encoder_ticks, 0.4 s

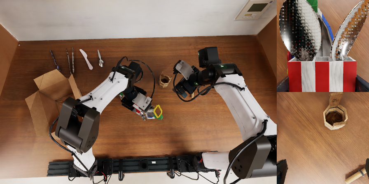R joints 3 91 74 -55 -17 -42, 351 -179 163, 27 32 -91, 74 -67 -1, 93. L joints -30 113 84 -65 24 100, 273 20 83, -27 -32 -91, -78 62 1, 66. Camera 67 31 793, 36 -2 -93, -3 -100 0
2085,3089,2894,1423,1851,1570,93,1708,3329,3005,1308,2316,3190,66

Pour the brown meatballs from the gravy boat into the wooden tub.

2085,3089,2894,1423,1851,1570,93,1704,3351,3050,1293,2316,3176,60
